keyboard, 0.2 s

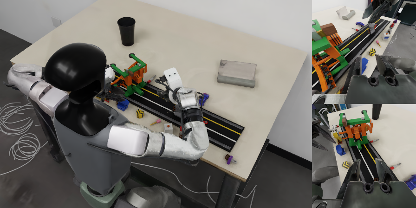R 26 820 821, -45 54 71, 85 3 52, 34. L -125 836 817, 86 51 3, 5 -4 -100, 32. Camera 923, 0 73 68, 100 0 0

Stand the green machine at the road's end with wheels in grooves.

R> a20 r1 w19 i1 q3 x1 L> a15 f5 w4 q2 l2
